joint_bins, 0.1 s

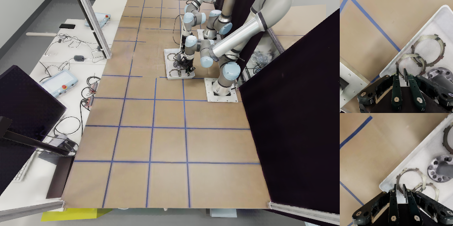R joints 118 -83 133 -140 -90 -113, 298 -69 42, 0 0 -100, 63 78 0, 23. L joints -93 -82 -146 -45 88 -51, 278 212 44, -7 -4 -100, 74 -67 -3, 18. Camera 454 1085 914, -2 -47 -88, -100 -1 3

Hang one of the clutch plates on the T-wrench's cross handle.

128 128 128 128 128 128 66 127 128 127 130 129 126 52
